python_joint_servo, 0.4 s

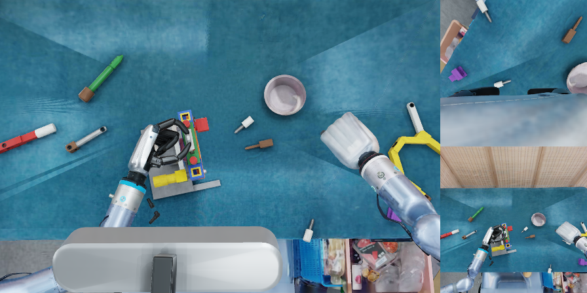R joints 20 -41 49 -112 -20 0 -87, 386 -293 230, -13 -6 -99, 73 67 -13, 36, tips -17 92 118, -34 118 143, -35 76 91, -47 74 74, -61 70 60. L joints -18 -105 -35 -111 -123 -49 -175, 402 36 242, 22 -97 11, 98 22 1, 17, tips 7 96 113, 29 108 143, 31 83 91, 43 84 73, 56 79 58. Camera 235 -33 1152, 16 0 -99, 1 -100 0
right.servo_j([0.357, -0.710, 0.851, -1.956, -0.341, 0.008, -1.519])
right.gripper.move(0.036)
right.move_thumb(-0.017, 0.092, 0.118)
right.move_index(-0.034, 0.118, 0.143)
right.move_middle(-0.035, 0.076, 0.091)
right.move_ring(-0.047, 0.074, 0.074)
right.move_little(-0.061, 0.070, 0.060)
left.servo_j([-0.321, -1.837, -0.606, -1.932, -2.144, -0.852, -3.047])
left.gripper.move(0.017)
left.move_thumb(0.007, 0.096, 0.113)
left.move_index(0.029, 0.108, 0.143)
left.move_middle(0.031, 0.083, 0.091)
left.move_ring(0.043, 0.084, 0.073)
left.move_little(0.056, 0.079, 0.058)

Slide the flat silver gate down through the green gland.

right.gripper.move(0.040)
left.servo_j([-0.306, -1.858, -0.592, -1.880, -2.088, -0.829, -3.097])
left.gripper.move(0.000)
